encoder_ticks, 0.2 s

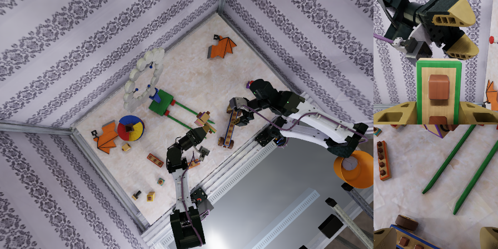R joints 14 60 49 -44 -40 -22, 223 -137 188, 26 72 -64, 80 -53 -27, 65. L joints -26 92 40 58 67 88, 255 -2 239, -8 -100 4, 7 -4 -100, 31. Camera 259 98 950, 9 -6 -99, -65 -76 -1
2204,2732,2607,1549,1594,1796,65,1756,3092,2505,2709,2810,3053,31

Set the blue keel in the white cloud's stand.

2236,2777,2650,1466,1665,1625,65,1756,3092,2505,2709,2810,3053,0
